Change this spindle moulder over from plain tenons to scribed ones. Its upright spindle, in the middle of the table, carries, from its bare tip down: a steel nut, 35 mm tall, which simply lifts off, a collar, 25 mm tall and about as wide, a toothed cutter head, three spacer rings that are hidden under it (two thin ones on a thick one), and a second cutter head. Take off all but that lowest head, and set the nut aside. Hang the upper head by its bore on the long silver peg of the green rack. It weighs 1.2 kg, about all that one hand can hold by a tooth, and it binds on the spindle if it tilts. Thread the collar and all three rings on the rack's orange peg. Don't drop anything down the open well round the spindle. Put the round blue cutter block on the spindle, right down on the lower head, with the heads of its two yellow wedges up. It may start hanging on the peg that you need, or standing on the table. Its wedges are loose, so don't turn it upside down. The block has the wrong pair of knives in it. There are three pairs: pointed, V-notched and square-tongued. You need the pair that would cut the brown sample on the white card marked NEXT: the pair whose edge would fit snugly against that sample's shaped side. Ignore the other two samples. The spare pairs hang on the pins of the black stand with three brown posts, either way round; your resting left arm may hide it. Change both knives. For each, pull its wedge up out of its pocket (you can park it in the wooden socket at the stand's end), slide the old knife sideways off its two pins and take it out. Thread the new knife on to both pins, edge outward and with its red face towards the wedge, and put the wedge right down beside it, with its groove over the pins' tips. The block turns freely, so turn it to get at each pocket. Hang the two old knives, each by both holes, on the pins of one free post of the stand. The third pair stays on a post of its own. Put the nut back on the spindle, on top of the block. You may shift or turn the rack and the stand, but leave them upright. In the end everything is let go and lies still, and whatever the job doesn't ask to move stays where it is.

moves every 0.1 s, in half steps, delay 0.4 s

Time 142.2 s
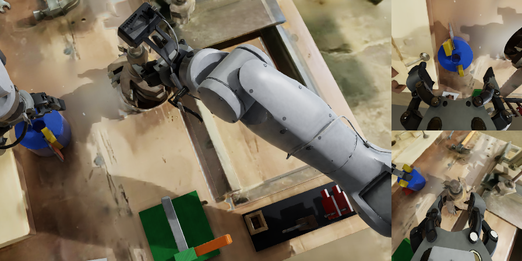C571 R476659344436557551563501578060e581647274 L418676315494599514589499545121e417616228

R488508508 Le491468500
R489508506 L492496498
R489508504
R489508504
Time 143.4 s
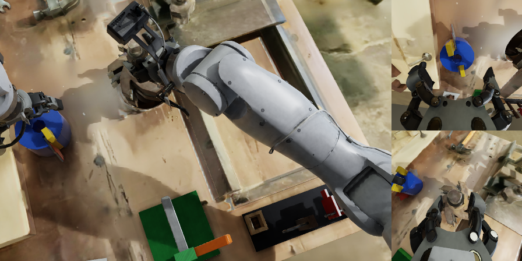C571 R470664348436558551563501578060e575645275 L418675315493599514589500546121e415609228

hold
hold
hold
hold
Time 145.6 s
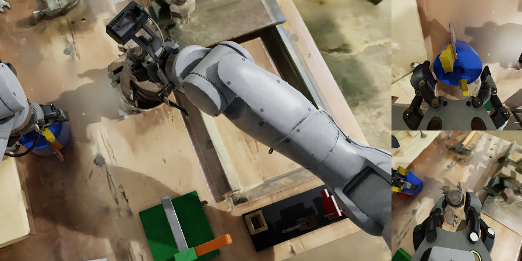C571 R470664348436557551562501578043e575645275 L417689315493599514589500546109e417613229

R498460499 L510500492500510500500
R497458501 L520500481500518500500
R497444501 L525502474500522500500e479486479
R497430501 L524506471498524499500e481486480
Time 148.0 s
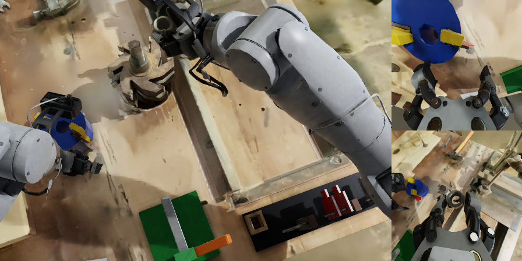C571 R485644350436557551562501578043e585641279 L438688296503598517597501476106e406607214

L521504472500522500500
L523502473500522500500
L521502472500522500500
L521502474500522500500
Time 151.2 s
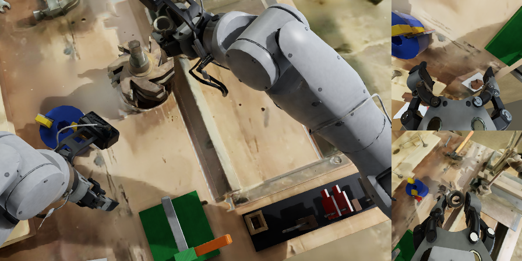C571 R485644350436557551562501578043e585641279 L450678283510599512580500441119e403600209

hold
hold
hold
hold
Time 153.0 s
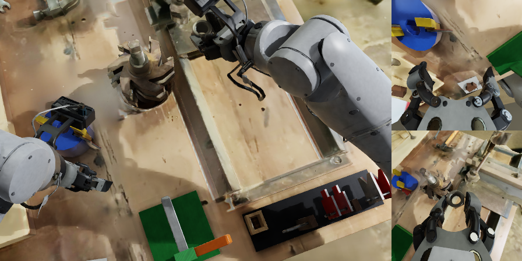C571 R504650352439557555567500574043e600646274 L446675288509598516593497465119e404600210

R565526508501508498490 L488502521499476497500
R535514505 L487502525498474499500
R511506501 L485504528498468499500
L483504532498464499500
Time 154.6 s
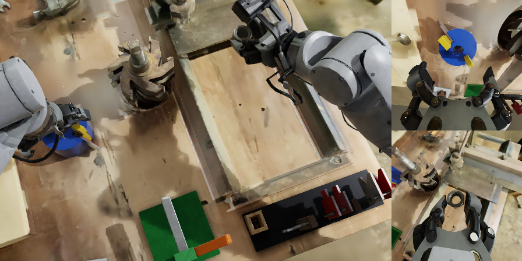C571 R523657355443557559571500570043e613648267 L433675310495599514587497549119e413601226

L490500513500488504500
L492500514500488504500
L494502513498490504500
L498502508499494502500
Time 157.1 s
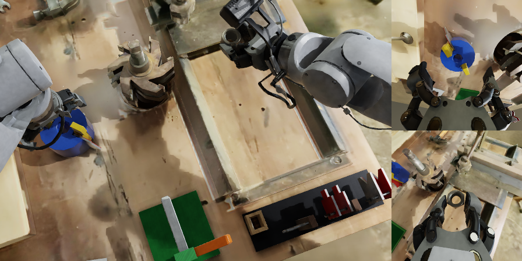C571 R517656352439557555567499574043e624615278 L431675314490599512578500563119e417600231

R548510524497514501490e511452496
R544512520497514501490e510454498
R545510523498514499490
R543508522497514501490
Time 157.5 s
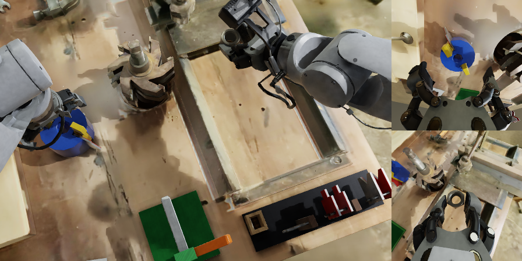C571 R517656352439557555566499575043e624608280 L431675314490599512578500563119e417600231

R542510519497514503490
R535508516497510501490
R523510508498506499490
R514508504
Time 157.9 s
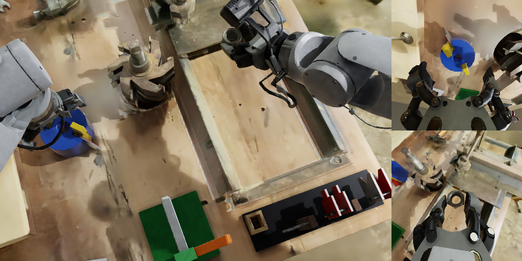C571 R518656353440557556567499574043e624604280 L431675314490599512578500563119e417600231

R507504503
R504502502
hold
hold
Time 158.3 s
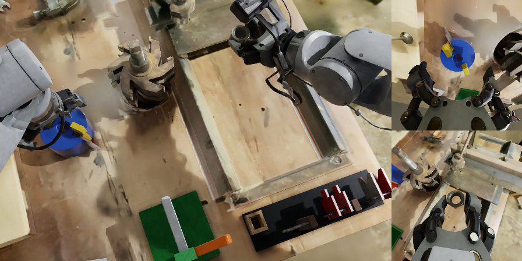C571 R522657354442557558571500571043e625603279 L431675314490599512578500563119e417600231

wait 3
R500530500 L499518502
R500560500 L499538502
R501564494 L503536499
R497564492 L503532499
R493566497 L501534503
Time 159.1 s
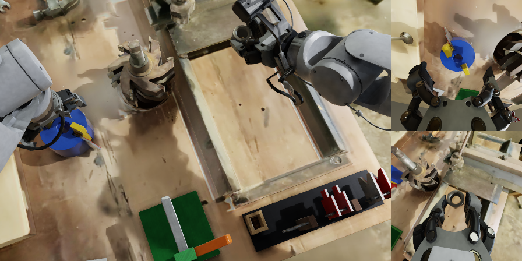C571 R523657355442557558571500570043e626602279 L431675314490599512578500563119e417600231

R496562494 L502530501
R495564491 L503528499
R495562496 L502526501
R497562492 L501526498
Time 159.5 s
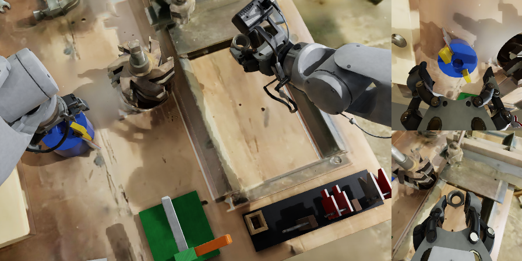C571 R523668356442556559572500570043e624606280 L430683315490599512578500563119e418604232

R496552494 L502512501500500500477
R494542495 L502502501500500500477
R494538493 L501498503500500500485
R494532493 L499498502500500500488
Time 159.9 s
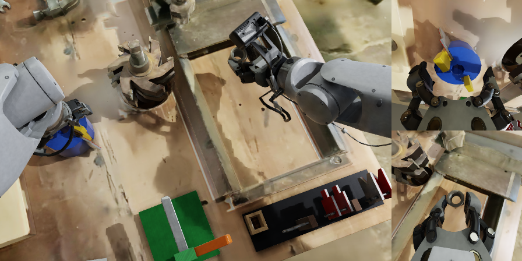C571 R523680356443557559572500570043e621611281 L430689315490599512578500563119e419607232

R494526495 L499498502502502501488
R495522496 L500498500502502501488
R496518494
R496516494 Le501486503
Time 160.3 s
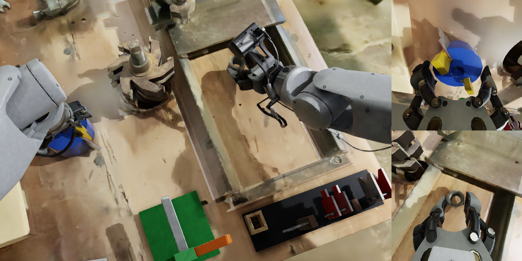C571 R523688356443557559572500570043e619614282 L431690315490599512577500563109e419608232

R494516495 Le500486504
R494516495
R494514495
R494510495
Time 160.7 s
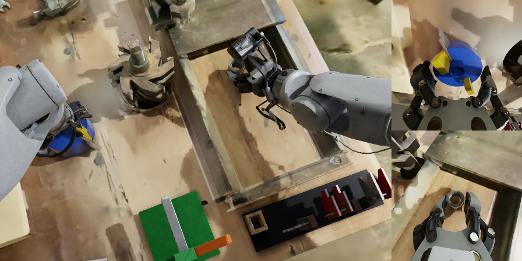C571 R524691356443557559572500570043e618616282 L431690315490599513578500563109e419608232

R495506496
R495502496
R495502496
R495502496
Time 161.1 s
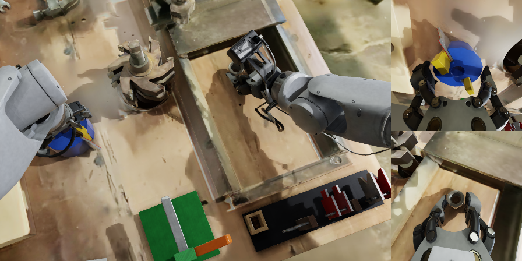C571 R523694356443557559572500570043e617617282 L431689315490599513578500563109e419607233

R496502494
R495502496
R497502497
R497502497
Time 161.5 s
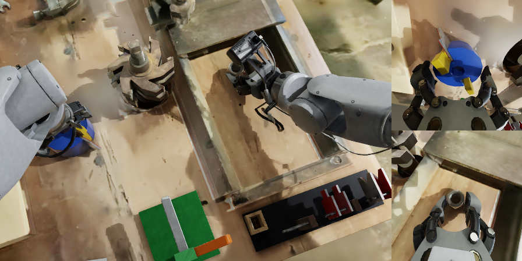C571 R523694355443557559572500570043e617617282 L431689315490599513578500563109e419607233

hold
hold
R498500499498500499518 L503500497500514500490
R498500499498500499518 L505500494500530500490
R500500500500500500516 L505500489498536499490
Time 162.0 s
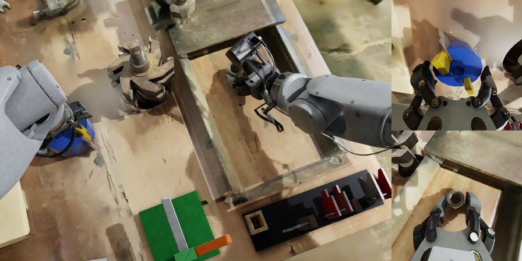C571 R523694355443557559571500570043e617617282 L431689315490599513578500563109e419606232

L503500488498536499490
L503500488500536500490
L503498488500538500490
L503498488499538502490
L502500490499536502490
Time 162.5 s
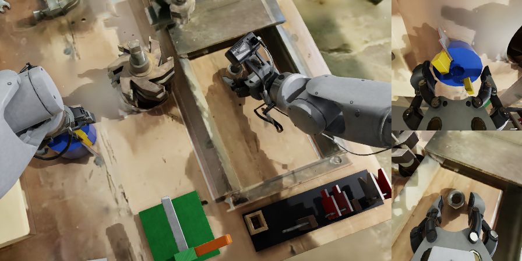C571 R523694355442557558571500570059e617617282 L432690314493599514589500545109e417605231

R508472493 L504500491500530500490
R515444487 L500500491500526500490
R517426486 L500498491500524500490
R504424486 L500498491499524502490
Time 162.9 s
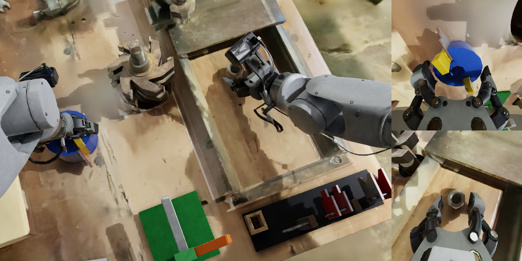C571 R523694355442557558571500570059e617617282 L433689312497599516598500522109e416603229

R488426483502498501500 L502498492499526502490
R481434483 L502498495500524500490e494508493
R463450485500496500500 L501498494500522500490e495508491
R443464485 L502500495500522500490
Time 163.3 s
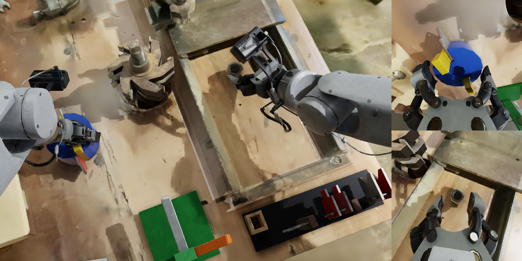C571 R525684352443558558571500570059e622612280 L434689310501599516600500499109e414602228

R429468483501494503500 L505498494500524500490
R424470478501492503500 L502498495500524500490
R428472480500494500500 L501498494500524500490
R427470482500494500500 L500498496502524501490
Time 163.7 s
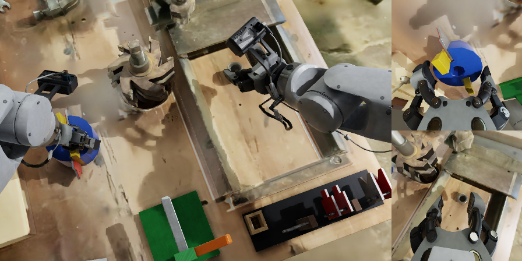C571 R520674349442558557570500571059e623608280 L435689309503599516598500481109e413602227

R428470485500494500496 L500498496502524501490
R428470485502494501500 L502498495500524500490
R429470483502494501500 L501498494500524500490
R428474485500494500500 L500498496502526501490
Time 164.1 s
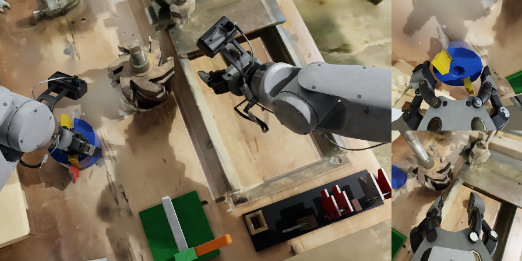C571 R506668345440558555567501574059e615607285 L436689307506599515593500464109e413602226

R424476487500494500500 L500498496502526501490
R430478490 L500498496500522500490
R438498505500496500500 L499498497500512500490
R448514518 L497498503e499510497
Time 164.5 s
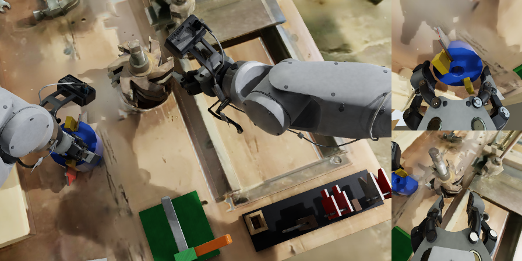C571 R493663342438558553565500576056e606606288 L437689306509599513585499447109e412601226

R460524521 L497498503e499510497
R474516508
R481514509
R482514511
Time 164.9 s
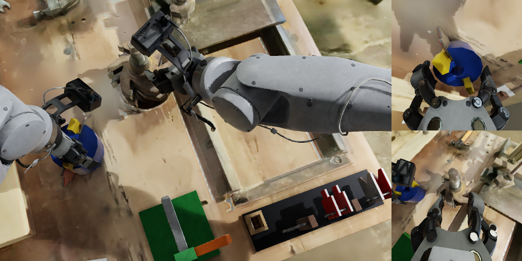C571 R480661342436558551562500578056e596605290 L437689305511599512577499436108e412601225

R482516511
R485514509
R488512508
R490510507
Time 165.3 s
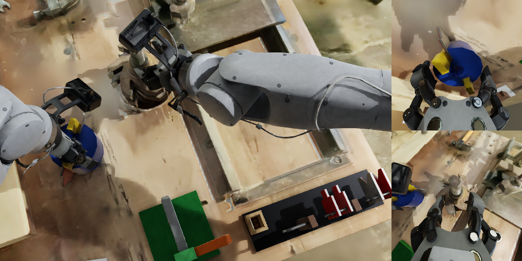C571 R475664344436558551562500578056e589607291 L437689305511599512577500436108e412602225

R489508506
R490508507
R489510506
R494508504
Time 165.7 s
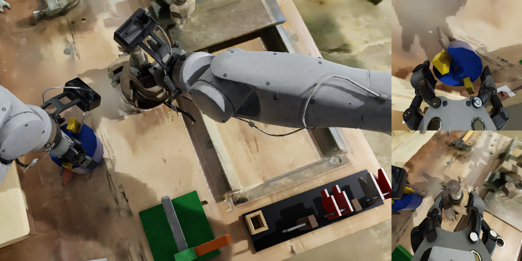C571 R473666346436558551562501578056e586609291 L437689305511599512577500437108e412602225

R496504500
hold
hold
hold
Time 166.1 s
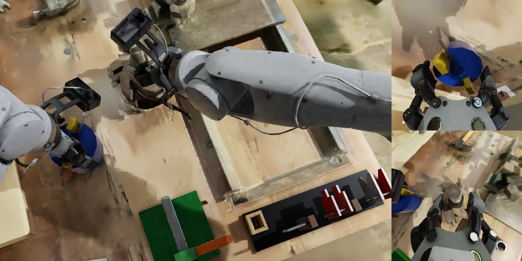C571 R471667348436558551562501578056e584610291 L437689305511599512577500437108e412602225

hold
R497512501 L507500490500502500490
R494524504 L514500478500506500490
R497520503500500500460 L520500472500508500490
R498508499500500500460 L520500472500508500490
R500500500500500500460 L519498473500508500490
R500500500500500500461 L519498473500508500490
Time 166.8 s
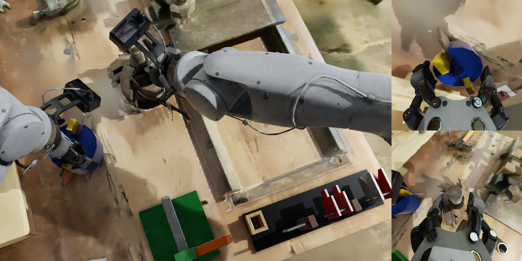C571 R470668348436558551562501578056e583610290 L438689304511599512577500436108e411602224

R500500500500500500461 L519498473502508501490
R500500500500500500461 L519498473502506501490
L520498472500506500490
L520498472500508500490
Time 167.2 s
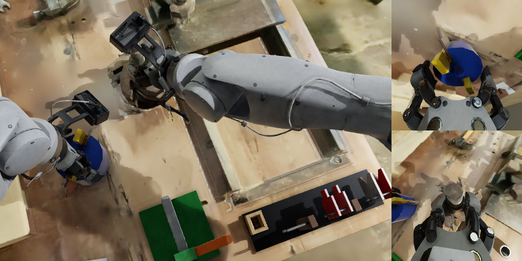C571 R470670348436558551562501578039e582611290 L441689298511599511573499432108e409601221

R499496502 L519500473500508500490
R497494501 L519500473500508500490
R497480501 L519498473500508500490
R499468502 L520498472500508500490e492508483
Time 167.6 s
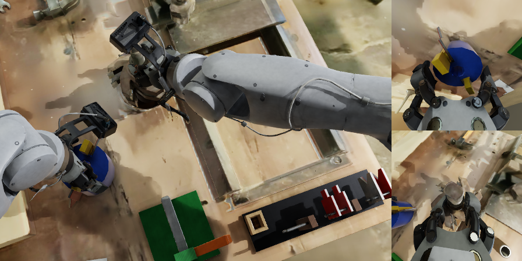C571 R470670348436558551562501578039e582611290 L445689292512599511570500428108e407601218

R497458501 L520498472500508500490e492510483
R497458501 L520500472500506500490
R497456501 L513504482500504500514
R499456502 L506506492500502500512
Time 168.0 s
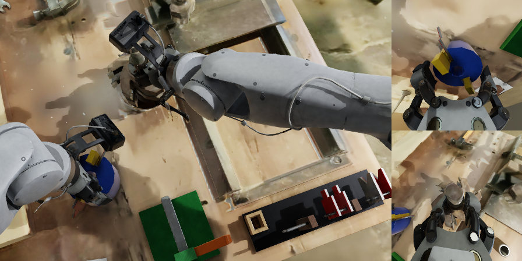C571 R470669348436558550562500578039e582610290 L448689287512599510566500424108e406601215

R499454502 L503506497500500500510
R497456501 L502506495
R497456501 L502506495
R497456501 L502506495
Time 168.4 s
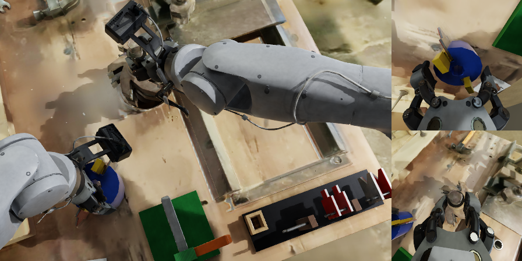C571 R470662348436558550562500578039e583607291 L450689284512599511563501422114e405602213

R499446502 L502476495
R498438504 L502446495
R512442479499498511490 L501428503
R527454455499496517490 L500430504
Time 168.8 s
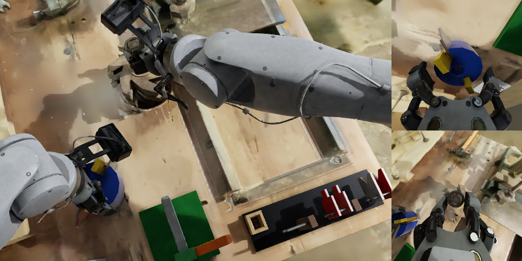C571 R470656348437559550562500578039e584604291 L450689284512599511563501422119e405601212

R528478467499496513490 L501454503
R532494464498496514490 L501480503
R537502449495496520490
R544508437493496521490
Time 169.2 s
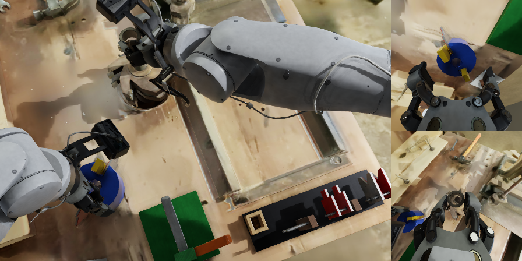C571 R471645345433555550561503579039e588600291 L451679283512599510563500422119e404599211

R534506460496498514490
R534506460496498514490
R536502450496496518490
R543508439494494519490
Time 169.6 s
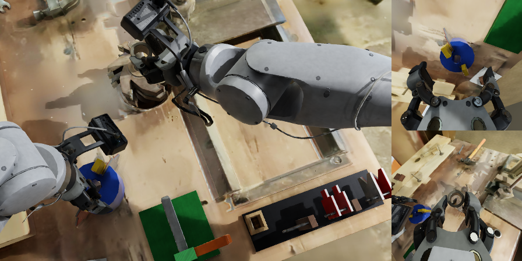C571 R477644335425548546557511581039e600604290 L451675283512599511563501422119e404597211

R534508460496498514490
R534508460496498514490 Le501486503
R537506449494496517490 Le501486503
R545510439494496519490
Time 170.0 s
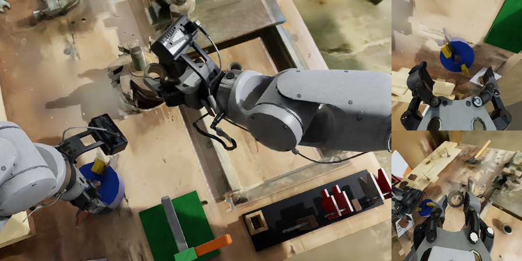C571 R483644326419540543553520583039e611608286 L451675283512599511563501422119e404597211

R534510460494498513490
R533512458494498513490
R537506449494496517490
R546514438492496518490
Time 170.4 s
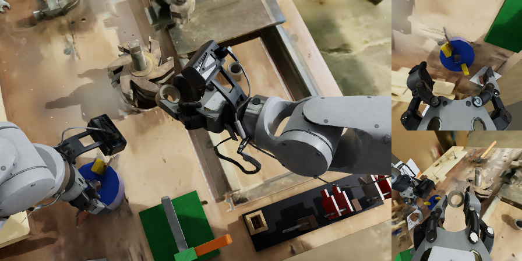C571 R489645316413531539547528583039e621612281 L450675283512599510563501422119e404595211

R533512462495500511490
R532512460495498511490
R537504449494496517490
R547512440492496518490
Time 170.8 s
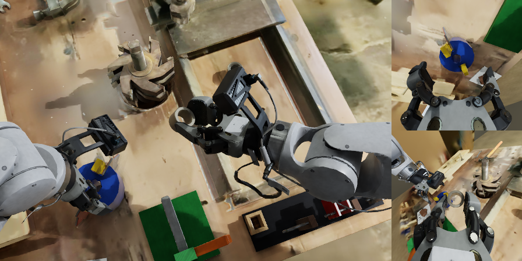C571 R495646306409521535541537584039e630615275 L451675283512599510563500422119e404595211

R534510460495498511490 Le501488503
R534510460495500511490 Le501488503
R537504449494498517490
R544512437490496517490
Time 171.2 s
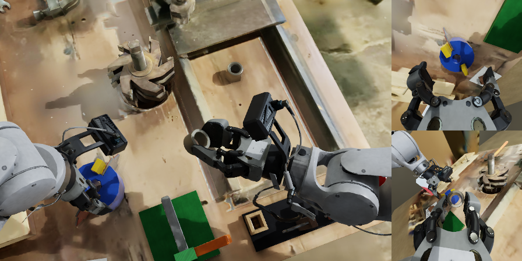C571 R502647296406512532534543583039e637616268 L451675283512599510563500422119e404595211

R532510460493498510490
R533506462492500512490
R539500449494498519490
R545508439490498517490
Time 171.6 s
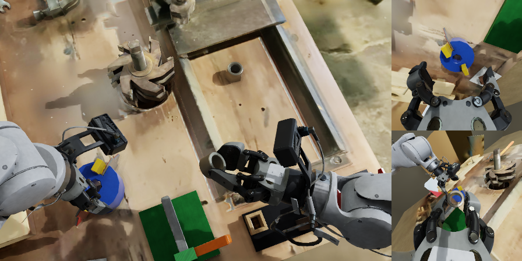C571 R509648286405502530527550583039e642616261 L451675283512599511563501422119e404594211

R531508461493500510490
R530504459492498512490
R531500451493498516490
R531508452492498512490
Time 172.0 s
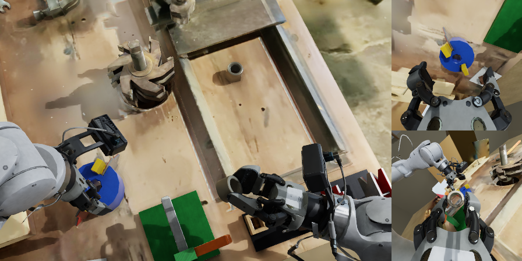C571 R516648276404492528519556581039e646616256 L451675283512599510563500422119e404594211

R525508461493498510490
R515506481496500505490
R500514491
R490516493
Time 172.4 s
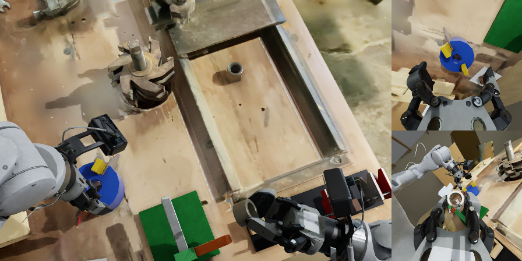C571 R522648267405484527512561579039e648615252 L451675283512599510563500422119e404594211

R487518490499500502490
R489514491
R490512493
R492510494 Le501490503
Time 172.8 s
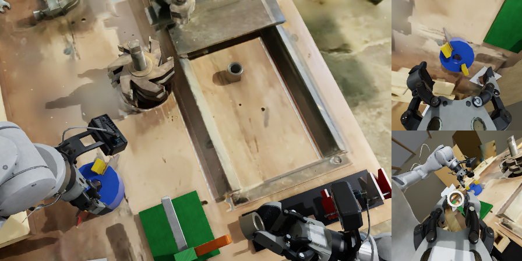C571 R523650263406481527510563577039e648616251 L451675283512599510563500422119e404594211

R494510495 Le501490503
R494510495
R494508495
R495504498
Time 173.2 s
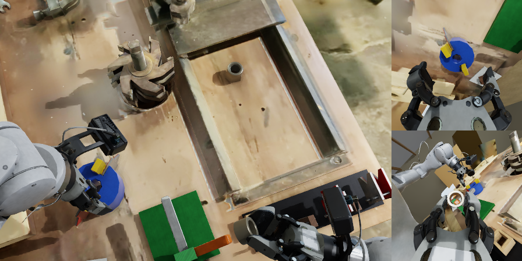C571 R521653262406481527509563577039e646620254 L451675283512599510563500422119e404593211

hold
hold
hold
hold
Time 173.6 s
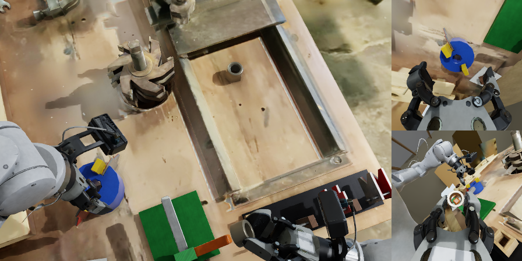C571 R520654261406481527509563577039e645622255 L451675283512599511563501422119e404592211

hold
R496504498499500502490
R492506498
R488506497
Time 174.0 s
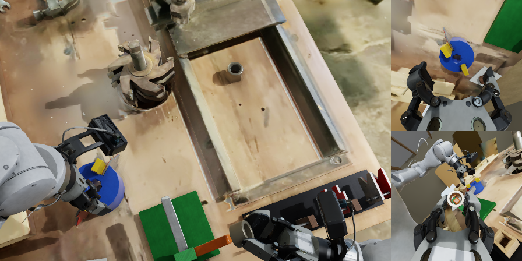C571 R520654261406481527509563577039e644622256 L451675283512599510563500422119e404592211

R488504497
R489504495
R491506496
R491506496
R490506498
